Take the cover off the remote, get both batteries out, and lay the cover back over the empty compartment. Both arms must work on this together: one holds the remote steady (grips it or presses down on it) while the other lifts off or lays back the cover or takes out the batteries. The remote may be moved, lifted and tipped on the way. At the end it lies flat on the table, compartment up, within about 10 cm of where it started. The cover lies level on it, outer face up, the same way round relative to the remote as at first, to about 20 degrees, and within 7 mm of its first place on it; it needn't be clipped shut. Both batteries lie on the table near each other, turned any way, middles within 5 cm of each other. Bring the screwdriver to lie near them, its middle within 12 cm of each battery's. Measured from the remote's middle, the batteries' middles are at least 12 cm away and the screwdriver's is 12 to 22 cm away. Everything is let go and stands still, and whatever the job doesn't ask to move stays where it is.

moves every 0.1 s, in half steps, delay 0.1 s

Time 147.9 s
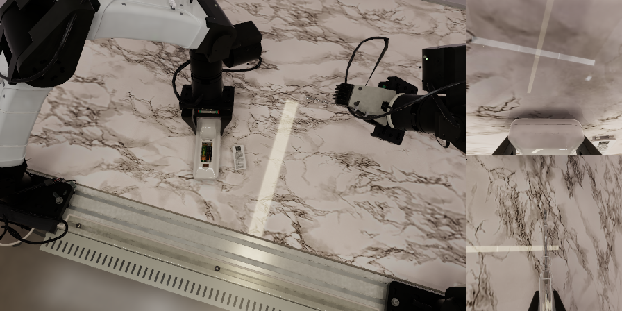C566 R559652341458576550523456587012 L495675337502592462600495492051

R467484480520468451490 L484510496500504507490
R467482480520468451490 L484510496500504507490
R465482479520468451490 L484510496500504507490
R466480481523468452490 L484510496500504507490
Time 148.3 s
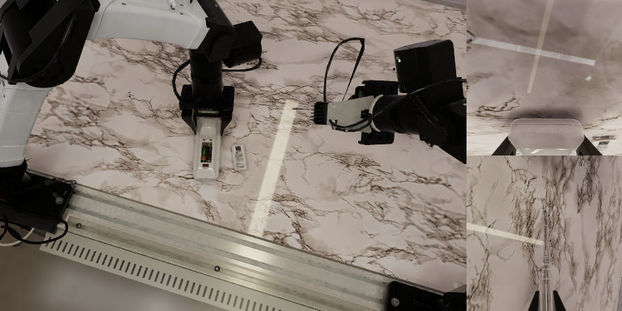C566 R551649338465579550496446584012 L495675337502592462600495492051

R465482479523468452490 L484510496500504507490
R462482478523470452490 L484510496500504507490
R460478479523470452490 L485510495500504507490
R458478480523470452490 L484510496500504507490
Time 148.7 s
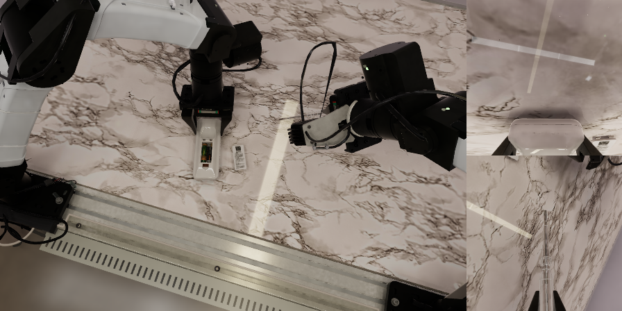C566 R542645334470580552470440574012 L495675337502592462600495492051

R460484479522470450490 L484510496500504507490
R460494479521470448490 L484510496500504507490
R458502476520472447490 L485510495500504507490
R458506476520472447490 L484510496500504507490
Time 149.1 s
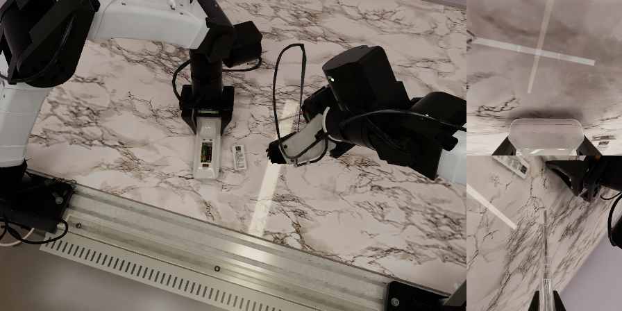C566 R532641330474579556446440559012 L495675337502592462600495492051

R457502474522472446490 L484510496500504507490
R458500476523472447490 L484510496500504507490
R457498474523472447490 L484510496500504507490
R457500474524472446490 L484510496500504507490
